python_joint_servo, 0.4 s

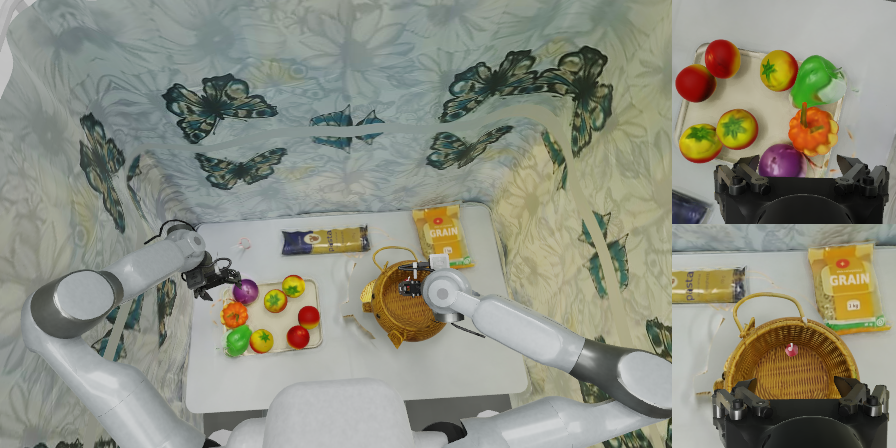R joints 63 16 -103 129 150 -29 62, 395 -268 228, 31 1 -95, 1 -100 -1, 88. L joints -65 -61 139 -95 0 -37 21, 428 271 160, -13 -14 -98, -28 95 -10, 89. Camera 76 -46 1386, 41 -1 -91, -6 -100 -2
right.servo_j([1.092, 0.272, -1.805, 2.246, 2.614, -0.499, 1.086])
right.gripper.move(0.088)
left.servo_j([-1.141, -1.068, 2.427, -1.664, -0.001, -0.644, 0.361])
left.gripper.move(0.089)

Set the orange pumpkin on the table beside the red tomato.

right.gripper.move(0.089)
left.servo_j([-1.158, -1.073, 2.455, -1.671, 0.024, -0.657, 0.356])
